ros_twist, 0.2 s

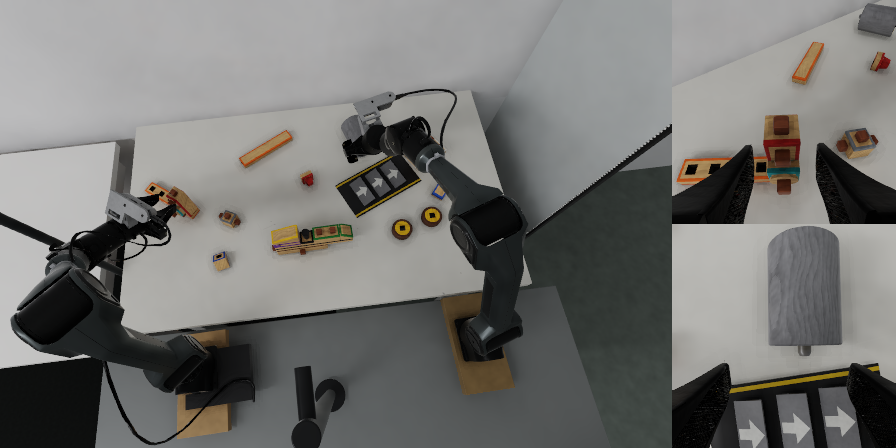R 480 -118 83, 36 13 -92, 29 -96 -1, 89. L 353 380 123, 70 -49 -52, -58 -81 -2, 49. Camera -46 -5 908, 37 -2 -93, -9 -100 -2

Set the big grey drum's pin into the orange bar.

right_twist: {linear: {x: 0.029, y: 0.005, z: -0.024}, angular: {x: -0.03, y: -0.06, z: 0.03}}
right_gripper: {position: 0.090}
left_twist: {linear: {x: 0.000, y: 0.000, z: -0.002}, angular: {x: 0.00, y: 0.00, z: 0.00}}
left_gripper: {position: 0.049}
